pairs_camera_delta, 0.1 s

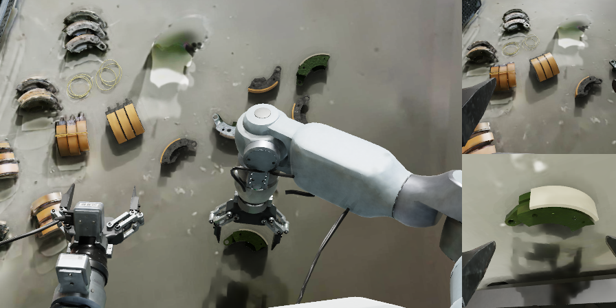R 28 177 1283, -8 71 70, 99 13 -1, 101. L -214 53 1119, 2 -70 71, 100 4 0, 101. Camera 1331, 0 -17 -99

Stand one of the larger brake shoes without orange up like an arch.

R: position x=+3 y=-2 z=+1 rotation rx=+0.3 ry=+0.4 rz=-0.3
